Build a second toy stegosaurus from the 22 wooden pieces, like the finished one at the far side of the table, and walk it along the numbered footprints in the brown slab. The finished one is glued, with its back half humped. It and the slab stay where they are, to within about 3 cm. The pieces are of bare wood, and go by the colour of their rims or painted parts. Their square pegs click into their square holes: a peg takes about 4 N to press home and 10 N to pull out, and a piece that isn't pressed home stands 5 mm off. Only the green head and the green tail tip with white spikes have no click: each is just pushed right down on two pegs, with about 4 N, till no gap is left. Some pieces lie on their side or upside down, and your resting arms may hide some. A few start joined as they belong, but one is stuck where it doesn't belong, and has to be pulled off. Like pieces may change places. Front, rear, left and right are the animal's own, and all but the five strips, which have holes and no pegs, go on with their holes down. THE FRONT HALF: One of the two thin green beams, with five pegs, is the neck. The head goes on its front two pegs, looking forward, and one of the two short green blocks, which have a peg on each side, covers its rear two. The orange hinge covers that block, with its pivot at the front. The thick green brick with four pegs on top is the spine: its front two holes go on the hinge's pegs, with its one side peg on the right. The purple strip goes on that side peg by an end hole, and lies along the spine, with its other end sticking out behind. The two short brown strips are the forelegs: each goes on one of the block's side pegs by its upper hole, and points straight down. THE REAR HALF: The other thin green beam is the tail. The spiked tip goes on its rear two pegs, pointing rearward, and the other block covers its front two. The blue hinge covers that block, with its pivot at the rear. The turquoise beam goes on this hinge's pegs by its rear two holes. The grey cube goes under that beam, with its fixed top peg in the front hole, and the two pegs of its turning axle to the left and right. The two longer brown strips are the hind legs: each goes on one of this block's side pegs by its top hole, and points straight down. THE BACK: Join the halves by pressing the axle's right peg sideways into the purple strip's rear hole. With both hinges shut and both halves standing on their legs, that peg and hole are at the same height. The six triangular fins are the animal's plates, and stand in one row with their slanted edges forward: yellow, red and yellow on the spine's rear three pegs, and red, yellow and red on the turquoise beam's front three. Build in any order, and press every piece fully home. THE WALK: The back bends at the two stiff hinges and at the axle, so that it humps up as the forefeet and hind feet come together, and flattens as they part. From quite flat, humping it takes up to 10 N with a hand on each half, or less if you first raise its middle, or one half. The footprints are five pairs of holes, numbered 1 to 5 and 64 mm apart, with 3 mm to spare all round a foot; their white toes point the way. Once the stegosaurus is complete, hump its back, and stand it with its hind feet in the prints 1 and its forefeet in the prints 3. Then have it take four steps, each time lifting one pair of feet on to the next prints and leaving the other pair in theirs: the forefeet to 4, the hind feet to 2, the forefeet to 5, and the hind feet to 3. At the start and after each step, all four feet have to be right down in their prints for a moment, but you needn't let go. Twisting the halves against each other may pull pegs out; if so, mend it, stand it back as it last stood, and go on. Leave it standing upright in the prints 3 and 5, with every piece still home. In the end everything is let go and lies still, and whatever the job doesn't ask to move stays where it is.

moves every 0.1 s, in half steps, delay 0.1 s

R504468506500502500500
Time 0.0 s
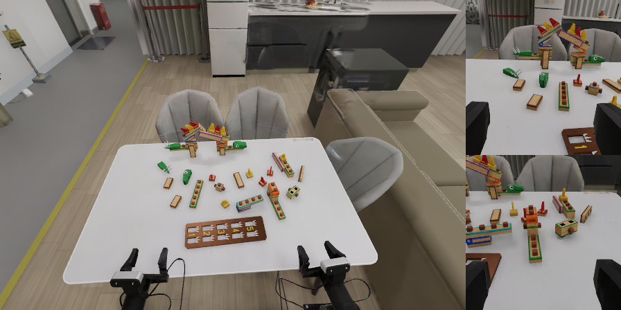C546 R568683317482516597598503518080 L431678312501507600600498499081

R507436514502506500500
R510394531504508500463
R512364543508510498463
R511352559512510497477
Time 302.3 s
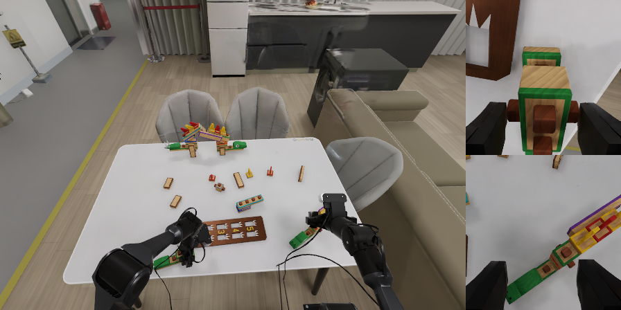C546 R576669339500574567600499501051 L450715321475596491532500405054

L502506502
L500504502
L500504502
L500504502
L500506500
L502504502
L502504502
L500504502
L500504500
L500504500
L504502502
L506498504500500498490
L508498506
L508498504
L506496502
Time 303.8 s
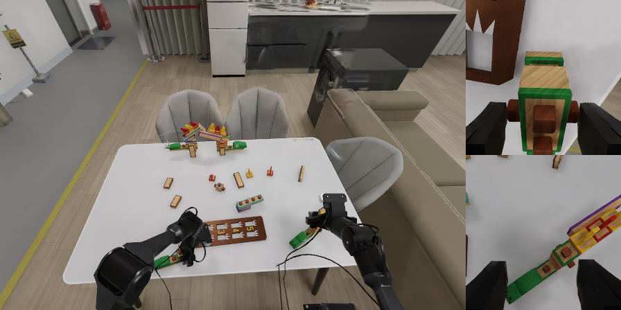C546 R576669339500574567600499501051 L450716322475596491531500405054

L506490502
L506492502
L506492502
L504494502
L504494502
L502496502
L500496502
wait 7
L500508498
L500520496500498498490
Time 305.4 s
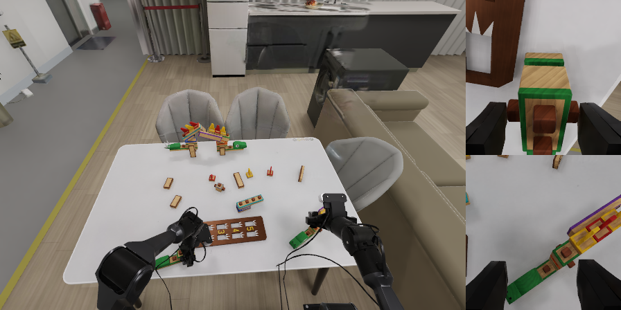C546 R576669339500574567600499501051 L450716322475596492531500405054

L502528494
L502536494
L504536494496498502490
L506532494494498504490
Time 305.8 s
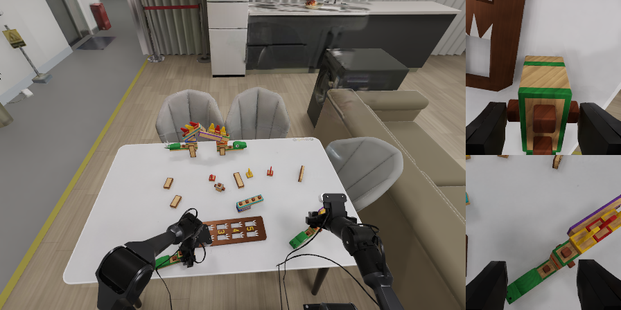C546 R576669339500574567600499501051 L450718322476597493531501405054

L504532494494498504490
L504532494494498504490
L500530492496498498490
L499530488496496494490
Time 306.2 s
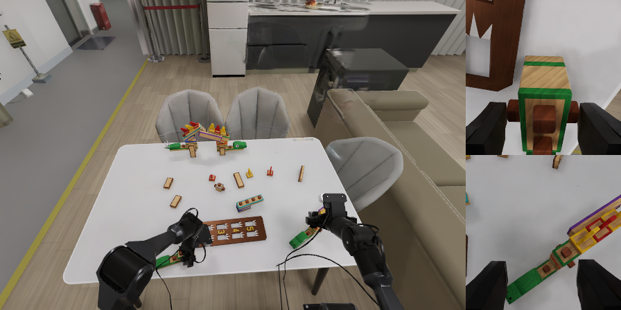C546 R576669339500574567600499501051 L450718322475597492531500405054

L499530490496498494490
L501530488496498496490
L500518492496498500490
L500506496496500504490
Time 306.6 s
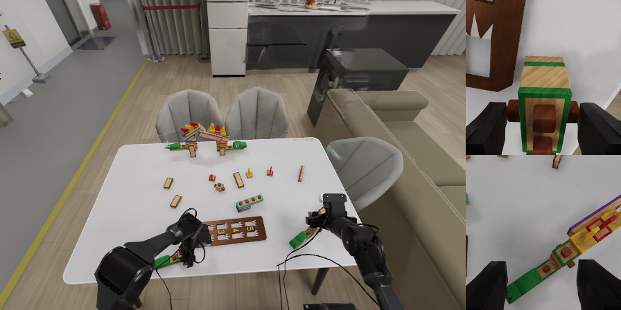C546 R576669339500574567600499501051 L450718322477597493531501405054

L500498496
L498490496498498504490
L500492498
L500492498
L500494498
L500494498
L500494498
L500494498
L498494496
L498496494
L498498496
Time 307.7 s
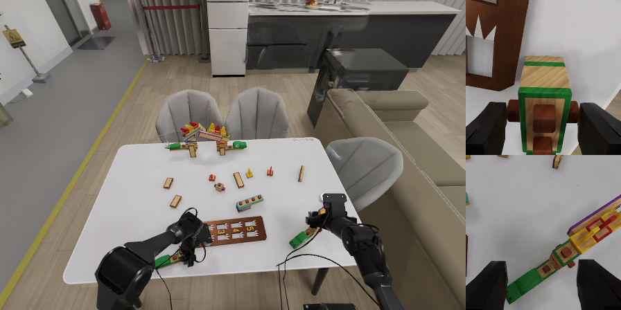C546 R576669339500574567600499501051 L450717322476597493532501405054

hold
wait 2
L500504500
L500506500
L500506500500500500528
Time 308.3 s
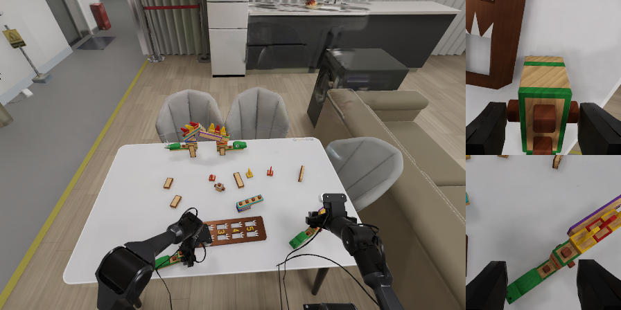C546 R576669339500574567600499501051 L450717321476597492533500405054

L500504500500500500528
R483484519498490500500 L502496502500500500523
R466468538498482502500 L504488502500500500505
R468472532498484502500 L504488502
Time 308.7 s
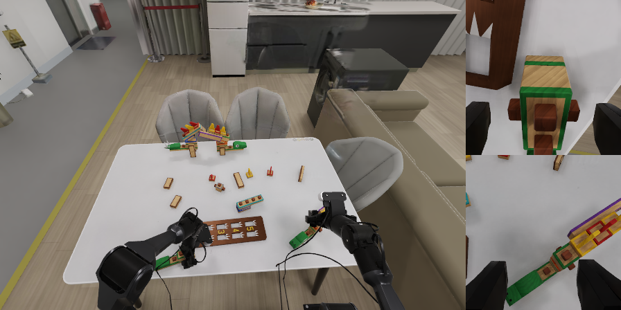C546 R575666342498574567600499504051 L451717322475597492533500405080

R458482536496480504500 L504482500
R448490543496474504500 L506474500
R437490553496468504500 L508466500
R454492536498476504500 L508472500
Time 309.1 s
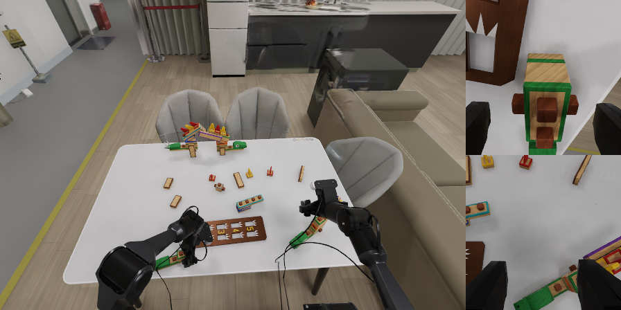C546 R567664351488575565599501517051 L451714322474596491533500406080

R452492536500478504500 L504472502506496496500
R444490541500476504500 L500470506508490492500
R433488551500470506500 L497464510510486491500
R448488535502478506500 L498472508508488492500
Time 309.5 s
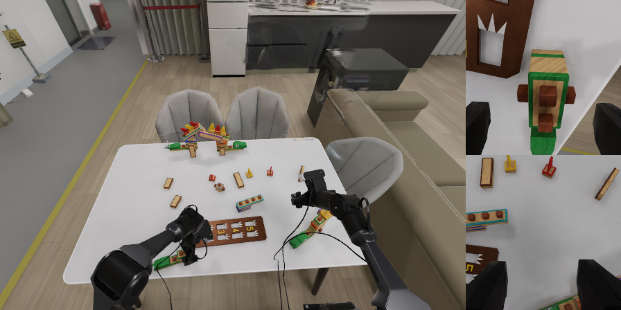C546 R559664359479576562595502530051 L452709323477597494535502406080

R446490533502478506500 L494474510510484493500
R440490537504476506500 L491474512514480491500
R430488547506470508500 L489472513517476487500
R446486531506478508500 L491478512515482489500
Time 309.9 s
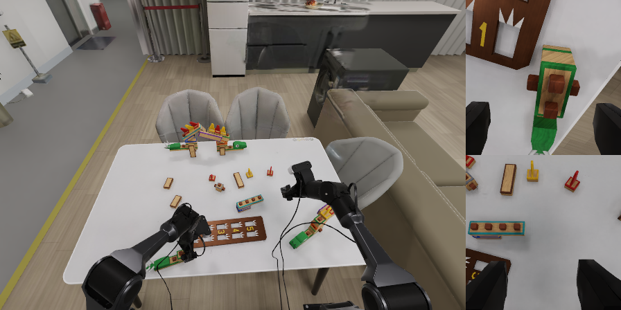C546 R551665367470576558591504542051 L450705324480598498544507410080

R442484529506478508500 L491482514515482489500
R436484533508476508500 L491482516517480489500
R426484540509472510500 L489480519519476487500
R443482525507480510500 L495486516517482489500
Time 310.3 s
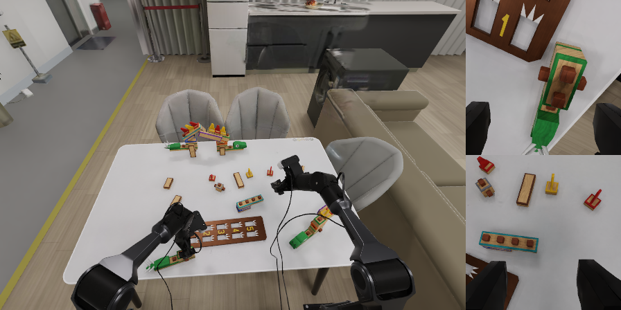C546 R542668375461575554585505553051 L448701326484599502553510416080

R441480523507480510500 L493486518517482489500
R435480527509478510500 L491482518519480487500
R422480534511474513500 L489478521523476485500
R439476519509480512500 L493484520519482487500
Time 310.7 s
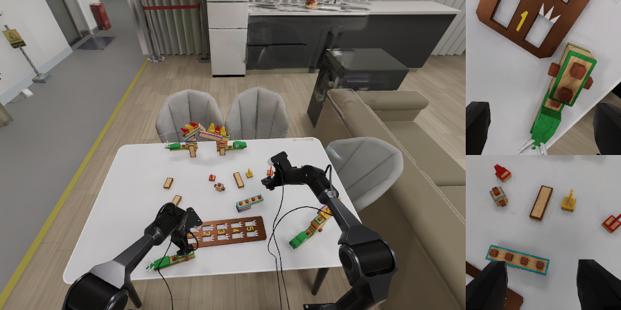C546 R533671383454573551578506563051 L446698326488599507562513423080

R439476517509480512500 L493484520519482487500
R433476519511478515500 L491480522521480487500
R421478524513474515500 L489476523523478485500
R437472511511480515500 L493482522519484489500
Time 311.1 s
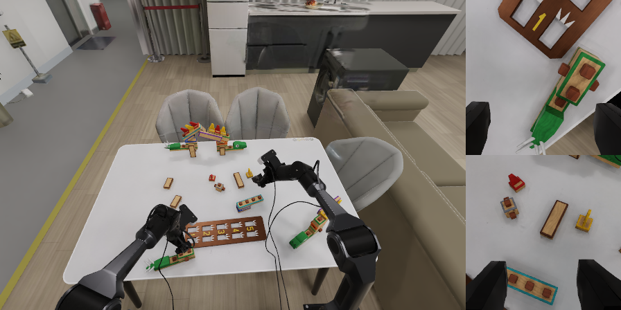C546 R524676389446570547570506571051 L444695327491599513571515431080

R437472509511480515500 L493482522521482489500
R431472511513480517500 L491480524523480487500
R419474516515476517500 L489474525525476485500
R438464505511482517500 L493480526521484487500
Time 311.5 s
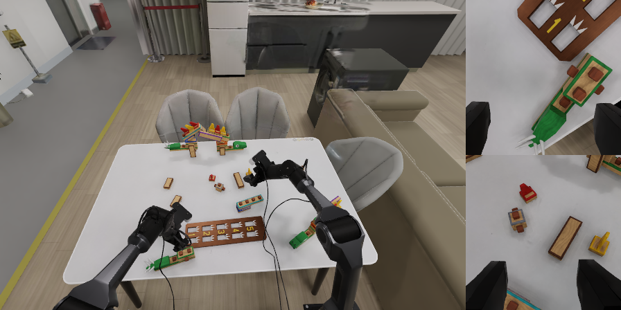C546 R515682394440567544563506578051 L442692328494598519578517440080

R438466501511482517500 L493478526523482487500
R432468503513480519500 L491476526525480487500
R423472508515478519500 L487470527527478485500
R438462499513482517500 L493478528523484489500
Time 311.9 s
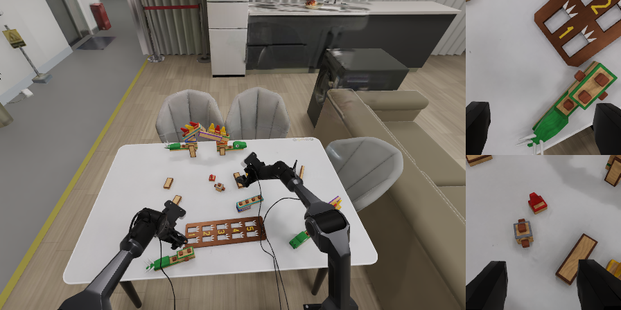C546 R506690399434564541556505583051 L439689329495597525585517450080

R438462495513484519500 L491476528525484487500
R434462497513482519500 L489472527527480487500
R428468500515480521500 L485466529529476485500
R426476498515480521500 L480458531533472484500
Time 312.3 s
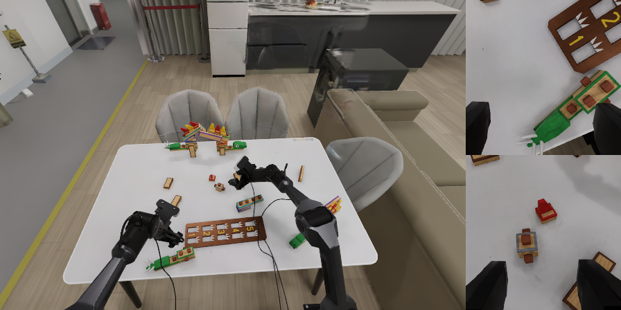C546 R498699401430560538550503587051 L437685329496595532590517460080

R426478496515482521500 L476452531537470482500
R444454493513486519500 L485462529533478486500
R448444489511488519500 L483460529533476486500
R450438489511488519500 L478454531537472484500
